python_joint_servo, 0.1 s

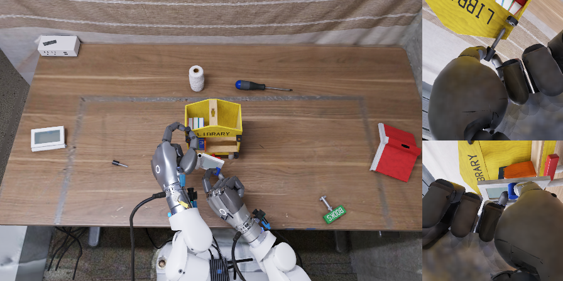R joints -75 -30 -37 -106 -139 -35 -18, 431 5 138, 96 7 -27, -19 -57 -80, 12, tips -32 -154 229, -29 -171 229, -14 -149 134, 6 -152 126, 27 -156 120. L joints 78 1 33 -129 43 37 35, 506 82 259, 84 -47 -25, 49 87 0, 12, tips -37 155 228, -37 173 227, -9 137 133, 10 139 129, 36 142 125. Camera 108 25 1037, 43 -1 -90, -1 -100 0
right.servo_j([-1.302, -0.528, -0.646, -1.848, -2.433, -0.617, -0.317])
right.gripper.move(0.012)
right.move_thumb(-0.032, -0.154, 0.229)
right.move_index(-0.029, -0.171, 0.229)
right.move_middle(-0.014, -0.149, 0.134)
right.move_ring(0.006, -0.152, 0.126)
right.move_little(0.027, -0.156, 0.120)
left.servo_j([1.353, 0.019, 0.582, -2.260, 0.743, 0.646, 0.612])
left.gripper.move(0.012)
left.move_thumb(-0.037, 0.155, 0.228)
left.move_index(-0.037, 0.173, 0.227)
left.move_middle(-0.009, 0.137, 0.133)
left.move_ring(0.010, 0.139, 0.129)
left.move_little(0.036, 0.142, 0.125)

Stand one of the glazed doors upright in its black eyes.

right.servo_j([-1.227, -0.549, -0.650, -1.845, -2.479, -0.550, -0.323])
right.gripper.move(0.000)
right.move_thumb(-0.032, -0.155, 0.229)
right.move_index(-0.028, -0.171, 0.229)
left.gripper.move(0.000)
left.move_middle(-0.009, 0.137, 0.132)
